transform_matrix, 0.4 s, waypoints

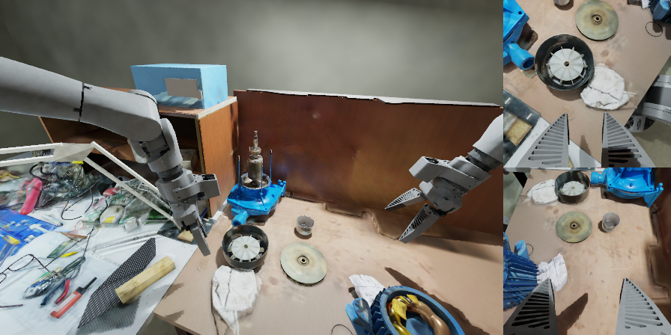R 492 -421 203, 11 40 -91, 96 -27 0, 119. L 456 156 160, -2 -21 -98, -94 -32 9, 61. Base. Camera 45 22 651, 87 -1 -50, -1 -100 0
right matrix: 0.241 0.964 0.111 0.492 0.875 -0.266 0.404 -0.421 0.419 0.000 -0.908 0.203; gripper: 0.119
left matrix: 0.331 -0.943 -0.023 0.456 -0.924 -0.319 -0.213 0.156 0.193 0.092 -0.977 0.160; gripper: 0.061
base: 0.000 0.000 0.000

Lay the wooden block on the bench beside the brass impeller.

right matrix: 0.241 0.964 0.112 0.492 0.875 -0.266 0.404 -0.421 0.419 0.001 -0.908 0.203; gripper: 0.120
left matrix: 0.530 -0.844 0.088 0.457 -0.829 -0.537 -0.159 0.289 0.181 0.011 -0.983 0.123; gripper: 0.062
